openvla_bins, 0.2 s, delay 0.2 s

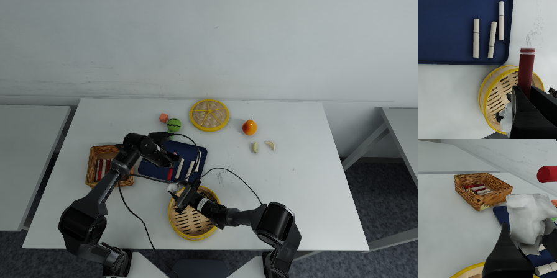R -134 191 942, -80 -35 49, 53 -79 31, 43. L -144 96 917, 32 38 87, 94 -2 -34, 13. Camera 1045, 2 -54 -84

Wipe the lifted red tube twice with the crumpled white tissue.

148 125 129 128 133 135 97 106 126 136 127 119 128 0
